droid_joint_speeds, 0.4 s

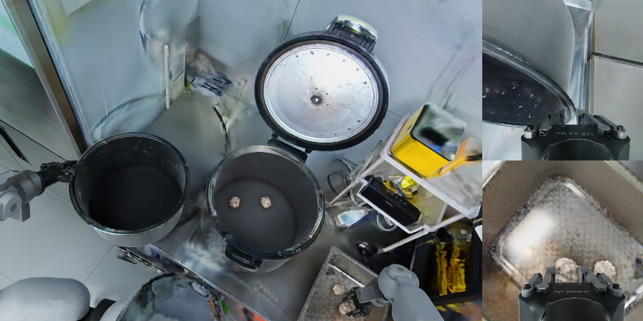R joints -87 -16 9 93 2 25 -53, 251 -566 35, -14 6 -99, 91 39 -11, 36. L joints 33 33 40 -124 76 1 -3, 422 445 223, 78 -15 -61, 10 99 -12, 18. Camera -1 -4 1196, 53 -5 -85, 22 -96 19

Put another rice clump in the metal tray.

[-0.04, 0.04, 0.03, -0.01, -0.03, -0.01, 0.01, 0.66, 0.00, 0.00, 0.00, 0.00, 0.00, 0.00, 0.00, 1.00]
